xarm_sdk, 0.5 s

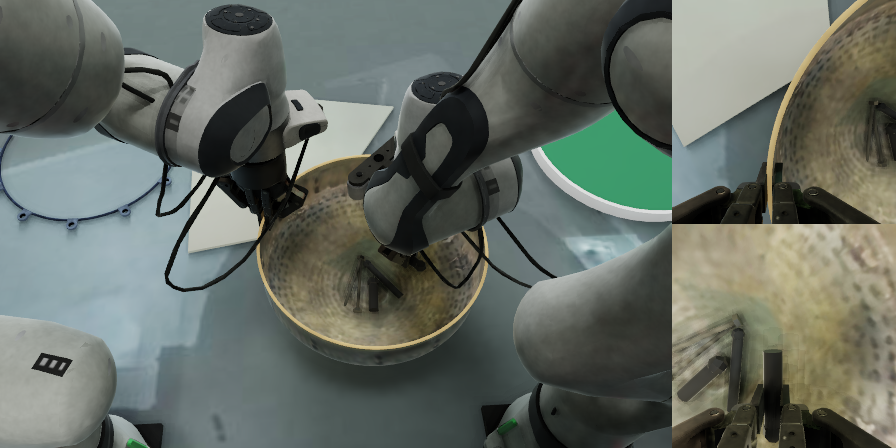R 293 -143 49, 0 1 -100, 71 -70 -1, 16. L 313 71 136, -1 0 -100, -35 -94 0, 7. Camera -225 -5 887, 57 -3 -82, -5 -100 0
right.set_servo_cartesian([292.6, -142.7, 49.3, -179.4, -0.4, 45.4])
right.set_gripper_position(156)
left.set_servo_cartesian([313.1, 71.5, 136.4, 179.8, 0.5, -20.6])
left.set_gripper_position(66)

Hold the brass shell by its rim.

right.set_servo_cartesian([294.2, -141.5, 70.0, -180.0, -0.3, 45.0])
right.set_gripper_position(276)
left.set_servo_cartesian([314.1, 73.7, 136.4, 179.8, 0.1, -20.2])
left.set_gripper_position(0)
